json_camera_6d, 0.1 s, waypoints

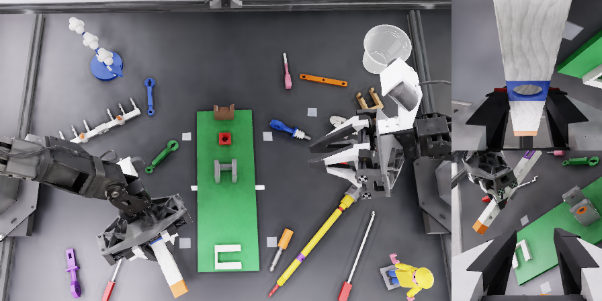R 137 11 597, -91 12 40, 25 -62 75, 30. L -112 182 710, 24 67 70, 88 -45 13, 24. Camera 800, -1 -29 -96
{"right": {"position": [0.137, 0.011, 0.597], "rotation": [-0.339, -0.777, -0.530, 0.246, -0.617, 0.747], "gripper": 0.030}, "left": {"position": [-0.112, 0.182, 0.710], "rotation": [-0.405, -0.586, 0.702, 0.882, -0.454, 0.129], "gripper": 0.024}}

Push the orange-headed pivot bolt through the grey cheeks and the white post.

{"right": {"position": [0.125, 0.025, 0.622], "rotation": [-0.366, -0.900, -0.234, 0.444, -0.391, 0.806], "gripper": 0.030}, "left": {"position": [-0.112, 0.182, 0.710], "rotation": [-0.403, -0.585, 0.704, 0.883, -0.452, 0.130], "gripper": 0.000}}
